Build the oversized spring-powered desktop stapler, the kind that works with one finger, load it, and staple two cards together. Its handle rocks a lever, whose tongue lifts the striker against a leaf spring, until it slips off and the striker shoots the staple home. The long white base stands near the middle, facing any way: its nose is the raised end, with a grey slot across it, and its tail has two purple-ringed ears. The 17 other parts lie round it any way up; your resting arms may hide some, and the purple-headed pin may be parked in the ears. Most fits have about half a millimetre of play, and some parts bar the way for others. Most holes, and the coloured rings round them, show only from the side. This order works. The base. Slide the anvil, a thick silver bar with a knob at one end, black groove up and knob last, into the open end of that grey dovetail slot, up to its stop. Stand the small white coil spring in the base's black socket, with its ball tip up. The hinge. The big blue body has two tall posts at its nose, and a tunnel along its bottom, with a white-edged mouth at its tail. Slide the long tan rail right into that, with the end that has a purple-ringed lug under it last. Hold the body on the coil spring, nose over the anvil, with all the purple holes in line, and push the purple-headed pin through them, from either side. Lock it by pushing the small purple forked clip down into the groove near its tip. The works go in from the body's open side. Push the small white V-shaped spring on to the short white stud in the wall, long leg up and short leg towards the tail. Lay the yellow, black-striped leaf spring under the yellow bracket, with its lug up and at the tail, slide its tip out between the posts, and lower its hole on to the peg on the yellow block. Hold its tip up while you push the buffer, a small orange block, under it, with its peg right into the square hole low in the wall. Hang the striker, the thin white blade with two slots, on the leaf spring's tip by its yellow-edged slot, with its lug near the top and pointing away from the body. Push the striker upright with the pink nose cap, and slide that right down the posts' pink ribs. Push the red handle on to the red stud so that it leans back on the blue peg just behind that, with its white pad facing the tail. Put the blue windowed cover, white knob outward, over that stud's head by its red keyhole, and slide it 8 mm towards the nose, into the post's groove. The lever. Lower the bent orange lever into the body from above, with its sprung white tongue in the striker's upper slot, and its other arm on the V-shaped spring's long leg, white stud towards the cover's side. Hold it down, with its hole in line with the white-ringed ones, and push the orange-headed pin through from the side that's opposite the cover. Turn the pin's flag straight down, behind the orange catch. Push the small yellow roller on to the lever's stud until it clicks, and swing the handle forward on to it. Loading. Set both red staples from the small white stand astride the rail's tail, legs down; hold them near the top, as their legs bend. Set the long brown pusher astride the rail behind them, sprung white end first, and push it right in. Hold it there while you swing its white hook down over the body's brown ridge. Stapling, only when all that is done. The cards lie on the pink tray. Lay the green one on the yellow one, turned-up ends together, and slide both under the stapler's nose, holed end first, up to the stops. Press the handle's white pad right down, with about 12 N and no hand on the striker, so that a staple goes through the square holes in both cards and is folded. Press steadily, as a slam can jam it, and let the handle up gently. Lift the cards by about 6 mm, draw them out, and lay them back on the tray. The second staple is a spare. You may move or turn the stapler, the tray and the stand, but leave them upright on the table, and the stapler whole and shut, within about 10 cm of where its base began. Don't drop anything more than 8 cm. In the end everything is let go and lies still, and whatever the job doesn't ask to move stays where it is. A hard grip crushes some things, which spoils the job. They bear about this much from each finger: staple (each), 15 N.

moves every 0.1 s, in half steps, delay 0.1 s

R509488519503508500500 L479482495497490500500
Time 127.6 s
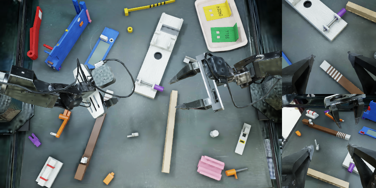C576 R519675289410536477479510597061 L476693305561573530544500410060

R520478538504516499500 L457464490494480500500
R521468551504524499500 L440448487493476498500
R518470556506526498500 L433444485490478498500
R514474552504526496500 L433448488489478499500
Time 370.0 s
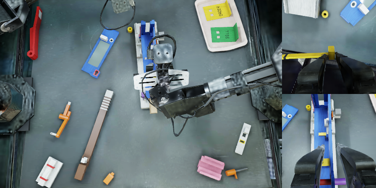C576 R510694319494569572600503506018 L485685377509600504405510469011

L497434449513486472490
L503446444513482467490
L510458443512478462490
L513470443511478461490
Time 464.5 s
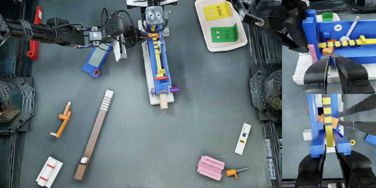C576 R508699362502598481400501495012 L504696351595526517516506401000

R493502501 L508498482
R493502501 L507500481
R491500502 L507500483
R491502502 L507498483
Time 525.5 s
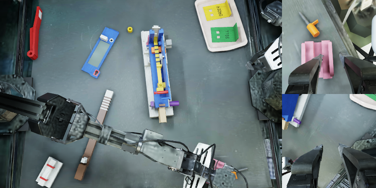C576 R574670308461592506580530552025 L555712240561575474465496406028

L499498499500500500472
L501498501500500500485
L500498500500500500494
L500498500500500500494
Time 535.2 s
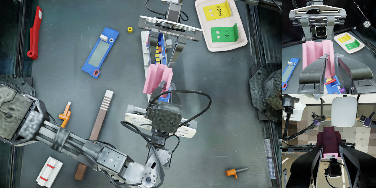C576 R509646295479534408598502478026 L511646293523521595597502476018

hold
L498498480
L495494467
L495496464
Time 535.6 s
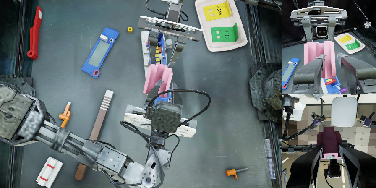C576 R509646295479534408598502478026 L510644292522521595597501477019

L498502459
L501510462
L500508470
L502510472
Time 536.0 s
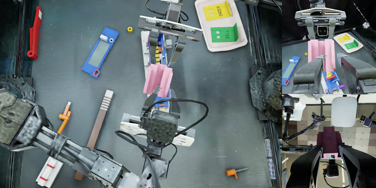C576 R509646295479534408598502478026 L508642287523521595597500477019

L503510473
L501512475
L501512475
L503512476
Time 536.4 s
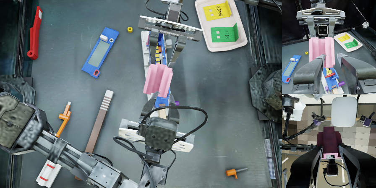C576 R509646295479534408598502478026 L508641284523521595597500477019

L507514483
L506514489
L505514490
L505514490
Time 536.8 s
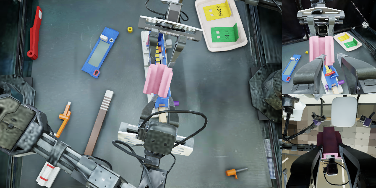C576 R509646295479534408598502478026 L507641283523521595597500477019

L505514490
L505512493
L503508495
L503506497
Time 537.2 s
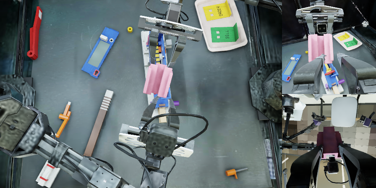C576 R509646295479534408598502478026 L508643283523521595597502476019

hold
hold
hold
L488498492491504508500
L475498484484506515500
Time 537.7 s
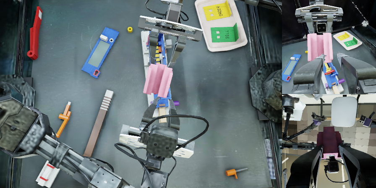C576 R509646295479534408598502478026 L508644282523522595597503476019

L450500486476510521500
L428496492470512524500
L415498501467514524500
L410502508468514521500
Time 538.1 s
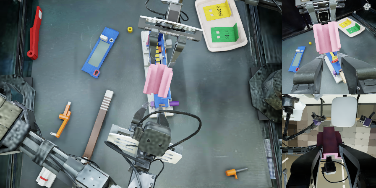C576 R509646295479534408598502478026 L499645280525539589594513468019

L430504509475510514500
L430508509477510513500
L424514511475512514500
L429512510475510511500
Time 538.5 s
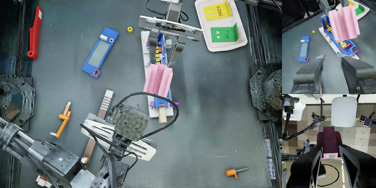C576 R509646295479534408598502478026 L487646282526555580590517459019

L424512511474510510500
L418518514475512511500
L421518514475512511500
R502498514507498502490 L421520514475512508500
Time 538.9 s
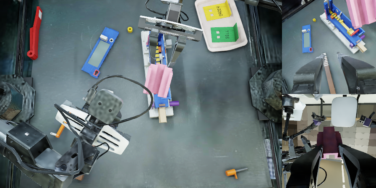C576 R509646295479534408598502478026 L474647284528567568586515451019

R504498529514494501490 L418524517474512510500
R503496540518494502490 L420526515475512508500
R500502554523494501490 L420526518474512507500
R498510566524494500490 L418530519474512507500
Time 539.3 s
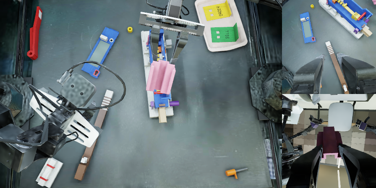C576 R511644299482542411598507484026 L461650286530578555580510441019

R495514569526494499490 L421530520476512506500
R494516572528494499490 L421534520474510504500
R494518572528494499490 L420536518473512503500
R495516569527494500490 L422536518476510503500
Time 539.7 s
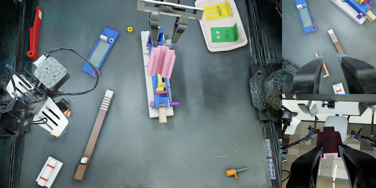C576 R511646309487556418599509490026 L447654289534586538575500434019

R494520572528494499490 L424538517474510501500
R493522576531494499490 L423542515473512500500
R494522572528494499490 L431540513476510500500
R493524579531494499490 L434546513475510499500
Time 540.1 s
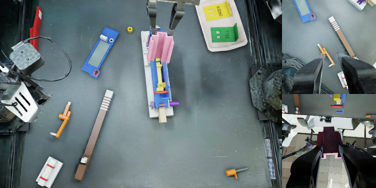C576 R511648319490569428599510496026 L434658292540589521569486429019

R495528588537494496490 L433552512470512497500
R496522571527496497490 L451544509476506497500
R496526573529498496490 L473540506480502499500
R494530583534496496490 L486542496483506499500
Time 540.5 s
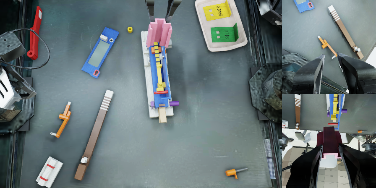C576 R510652329494580441600509502026 L425663294545589506562473427019

R496526568527498494490 L493536498487502501500
R497530569530498495490 L499526499491498502500
R494540578534498493490 L502520496495500507500
R495534561527498494490 L502518496497500508500
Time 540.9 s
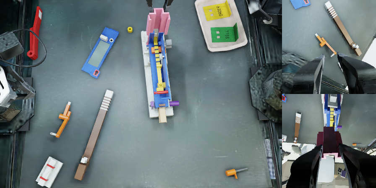C576 R510657340498590457600505506026 L424666294548588501560467427019

R495542558527500494490 L503518497498498507500
R497546556529502493490 L503518497498498507500
R496548552527502494490 L501514499498498507500
R497550535519500494490 L501508499
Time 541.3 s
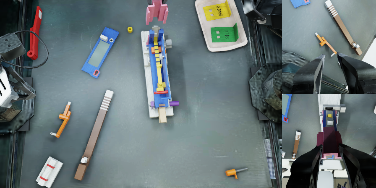C576 R509663349500596471600502506026 L425667294546589500561468428019

R499548523514500495490 L501506501
R499542517512500495490
R501528513509500498490
R501518510507500499490
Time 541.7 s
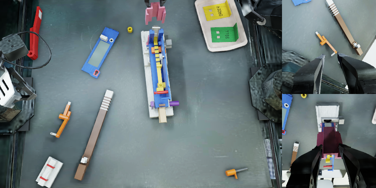C576 R509671352503597476600499506026 L425668294545589500562469428019

R502514509
R502510509
R504508507
R505508509
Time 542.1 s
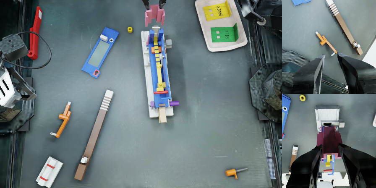C576 R509675352503597476600498506026 L425668294545590500562469428019

R504506507
R504500510
R502496509
R502494509
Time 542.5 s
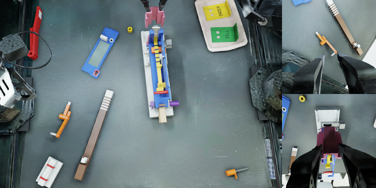C576 R509676352503597476600498506026 L425668294545589500562469428019

R504494510
R504494507
R504494507
R502494506
R501496504
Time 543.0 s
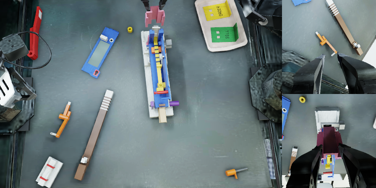C576 R509676353503597478600499506026 L425668294545589500562469428019

R501496504
R501498501
hold
hold
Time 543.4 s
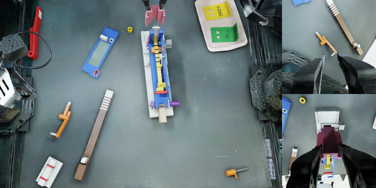C576 R509676353503598478600499506026 L425668294545589500562469428019

hold
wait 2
L506480500503492503500
L511458503507484507500
L541456504511476509500
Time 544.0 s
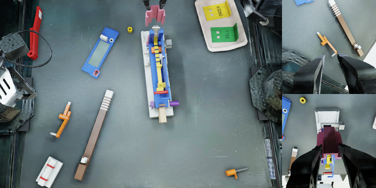C576 R509676353503598478600499506026 L425666295542591504567472432019

L565462509514472509500
L562476509511478506500
L564486512510478505500
L573490513511476503500
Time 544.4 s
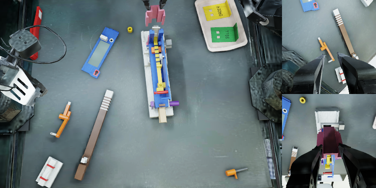C576 R509676353503598478600499506026 L434663296534593516578482441019

L583494512514474504500
L586494512513476502500
L586496509513478499500
L586498512513478499500
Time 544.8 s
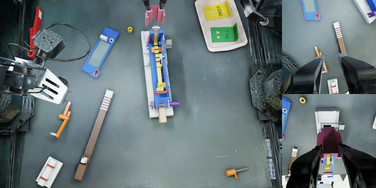C576 R509676353503598478600499506026 L448664298526592528588490453019

L563494508510484496500
L562496509510484496500
L570494513512482495500
L580498515513478496500
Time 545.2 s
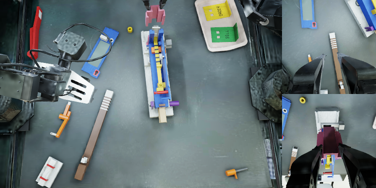C576 R509676353503598478600499506026 L459666299521591537592494462019

L559494512510484496500
L559494512512484495500
L568494517513480494500
L578496519515478492500
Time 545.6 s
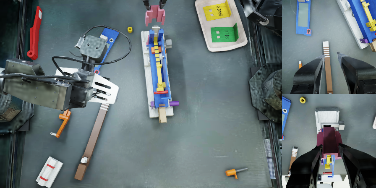C576 R509676353503598478600499507026 L471669300517588545596497471019

L557490516512484492500
L557490516512482492500
L567492518515480490500
L578494522516478488500
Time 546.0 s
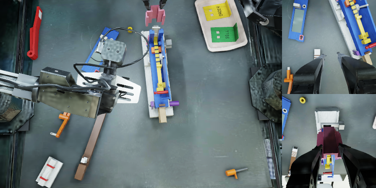C576 R509676353503598478600499507026 L482672302513584553598497481019

L557488519512484489500
L556488517512484489500
L565490522515480487500
L577494523518478487500
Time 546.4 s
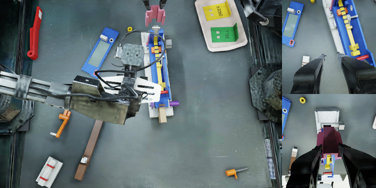C576 R509676353503598478600499507026 L493675304509579561599496490019

L554486519513484488500
L551488521515484487500
L554490524515484484500
L557494525515484484500
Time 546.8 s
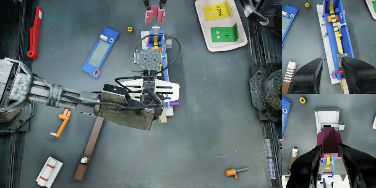C576 R509676353503598478600499507026 L503680306506573568600493498019

L548486524515484484500
L529476517511488488500
L519476515508490488500
L516476518508492488500
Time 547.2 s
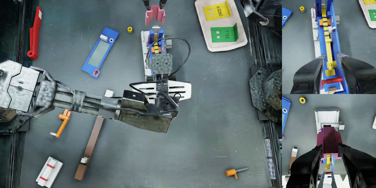C576 R509676353503598478600499507026 L510684309504568573599491504019

L516480518508492488500
L513478515508494488500
L510476515506494486500
L509478513505494488500
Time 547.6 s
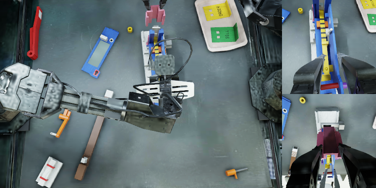C576 R509676353503598478600499507026 L512686311504565576599488506019

L509484513505494490500
L510480515505494490500
L509470513503494489500
L507466507503496489500
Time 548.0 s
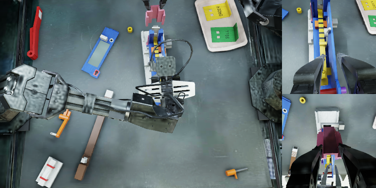C576 R509676353503598478600499507026 L513690312502563578599487508019

L504460504502496490500
L503460503502498490500
L503458503501498489500
L501460501502498490500
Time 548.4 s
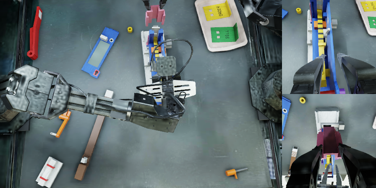C576 R509676353503598478600499507026 L513690312502562578599486508019

L501462501500498492500
L500466500499498493500
L500472500499500493500
L500484500
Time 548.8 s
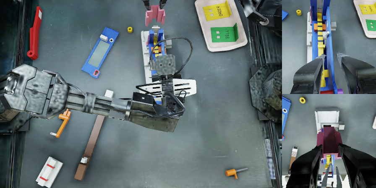C576 R509676353503598478600499507026 L514686313503562578598483509019

L500492500
hold
L499506501
L497504500
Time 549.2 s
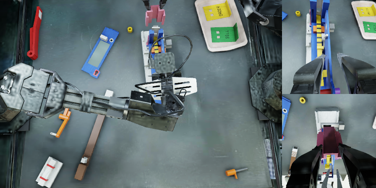C576 R509676353503598478600499507026 L514685313505562578598482509019

L497504500
hold
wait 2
L500506508498498507500
L501510516495498515500
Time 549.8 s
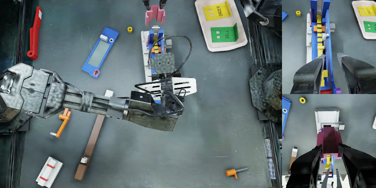C576 R509676353503598478600499506026 L513685313504562578598483509019

L502516520496498520500
L500528521497498521500
L501532516498498518500
L502528509498498513500
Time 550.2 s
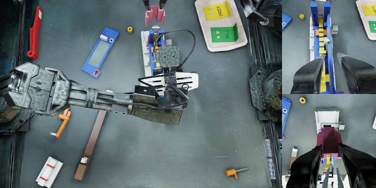C576 R509676353503598478600499506026 L513684316497564577599493510019

L502528509498500510500
L502526511498500510500
L502530514499500511500
L502528511500500508500
